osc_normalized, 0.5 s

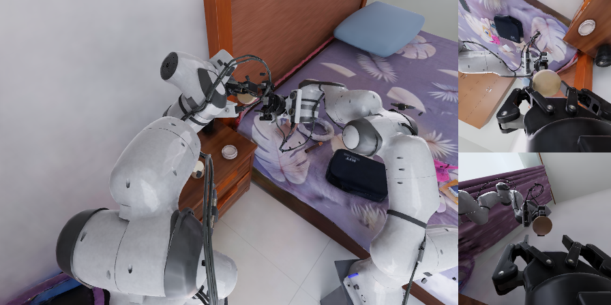R 552 56 396, -45 62 65, 76 -12 64, 89. L 512 105 456, 45 -62 -64, 47 78 -41, 73. Camera -208 215 1053, 62 -5 -79, -7 -100 0

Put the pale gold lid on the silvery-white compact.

[0.000, 0.000, 0.000, 0.000, -0.003, -0.002, -0.99, 0.000, -0.002, 0.004, -0.003, 0.002, 0.004, 0.27]
